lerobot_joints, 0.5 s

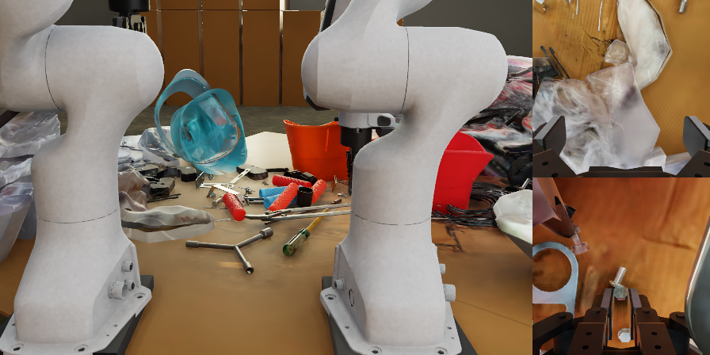R joints -5 27 1 -130 -1 156 45, 531 -256 23, 0 0 -100, -100 6 0, 11. L joints -1 -41 0 -153 0 113 45, 334 216 323, 2 1 -100, -100 2 -2, 85. Camera -678 -49 408, 96 1 -29, 1 -100 0
{"right_j1.pos": -5.3, "right_j2.pos": 26.6, "right_j3.pos": 1.3, "right_j4.pos": -129.7, "right_j5.pos": -1.4, "right_j6.pos": 156.1, "right_j7.pos": 45.2, "right_grip.pos": 13, "left_j1.pos": -0.6, "left_j2.pos": -41.3, "left_j3.pos": -0.1, "left_j4.pos": -153.5, "left_j5.pos": 0.4, "left_j6.pos": 113.3, "left_j7.pos": 45.1, "left_grip.pos": 100}

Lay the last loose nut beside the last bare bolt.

{"right_j1.pos": -5.4, "right_j2.pos": 26.2, "right_j3.pos": 1.3, "right_j4.pos": -129.7, "right_j5.pos": -1.3, "right_j6.pos": 155.7, "right_j7.pos": 45.1, "right_grip.pos": 31, "left_j1.pos": -0.6, "left_j2.pos": -41.3, "left_j3.pos": -0.1, "left_j4.pos": -153.5, "left_j5.pos": 0.4, "left_j6.pos": 113.3, "left_j7.pos": 45.1, "left_grip.pos": 100}
